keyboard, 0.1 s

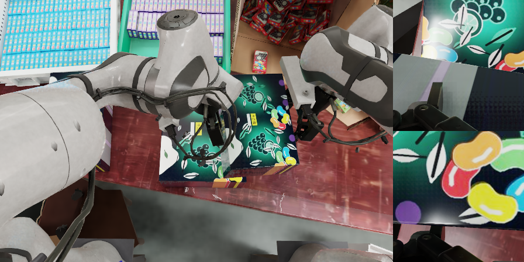R 230 747 280, -34 90 -27, -9 26 96, 89. L 53 733 269, 25 95 -21, -11 24 96, 89. Camera 948, 0 94 34, 100 0 0

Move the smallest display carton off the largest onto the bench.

R> d10 f2 s4 e1 L> d12 f1 s2 e1
